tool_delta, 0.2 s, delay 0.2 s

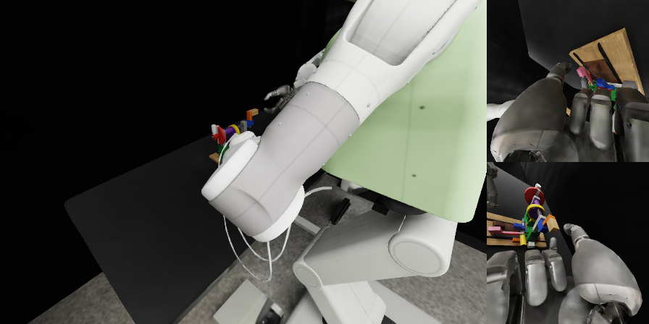R 98 350 929, -90 1 -44, -5 -100 8, 31, tips -47 -76 197, -44 -115 198, -24 -79 96, -4 -83 91, 16 -88 80. L 46 477 694, 38 85 35, -69 1 73, 36, tips -46 72 198, -45 117 198, -25 76 99, -5 79 94, 14 82 85. Camera 564, 0 57 82, 100 0 0

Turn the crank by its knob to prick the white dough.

done
